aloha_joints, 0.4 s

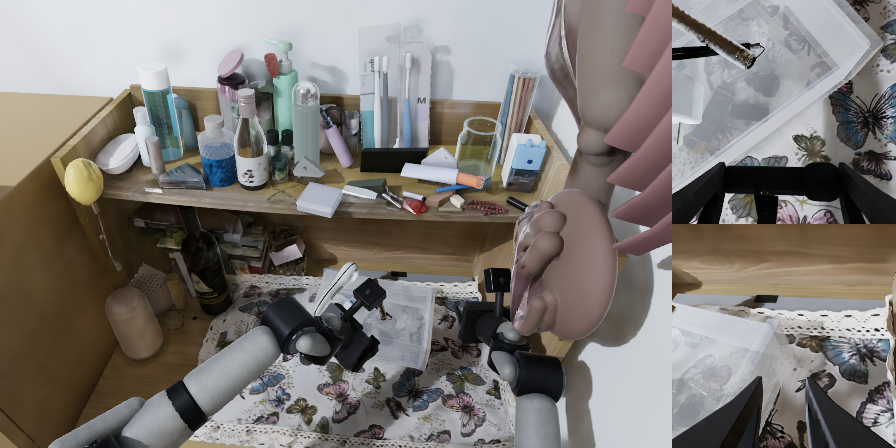R joints 6 8 10 -118 6 50 -23, 586 -210 131, 84 28 -45, 23 -96 -18, 25. L joints -24 26 -39 -110 34 60 -1, 498 -10 119, 45 -47 -76, -72 -69 0, 62. Camera 29 19 803, 76 4 -65, 7 -100 2
[-0.415, 0.454, -0.681, -1.923, 0.589, 1.040, -0.024, 0.69, 0.104, 0.131, 0.177, -2.051, 0.112, 0.872, -0.406, 0.28]

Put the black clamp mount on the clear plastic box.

[-0.547, 0.231, -0.715, -1.638, 0.445, 1.004, -0.190, 0.54, 0.104, 0.131, 0.177, -2.051, 0.112, 0.872, -0.406, 0.28]
